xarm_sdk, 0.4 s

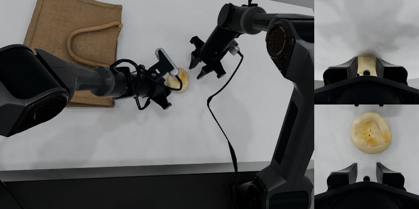R 383 -247 38, -12 17 -98, 87 49 -2, 33. L 326 -141 38, 34 -60 -72, 86 51 -2, 33. Camera -2 -2 720, 36 -15 -92, -5 -99 14
right.set_servo_cartesian([383.3, -247.4, 38.3, -178.7, -12.2, 119.3])
right.set_gripper_position(280)
left.set_servo_cartesian([326.5, -140.8, 37.9, -178.6, 44.1, 121.6])
left.set_gripper_position(277)

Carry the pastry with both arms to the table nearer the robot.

right.set_servo_cartesian([382.8, -240.5, 28.8, -178.8, -12.2, 120.2])
right.set_gripper_position(270)
left.set_servo_cartesian([333.2, -142.1, 26.4, -179.5, 42.8, 121.0])
left.set_gripper_position(268)
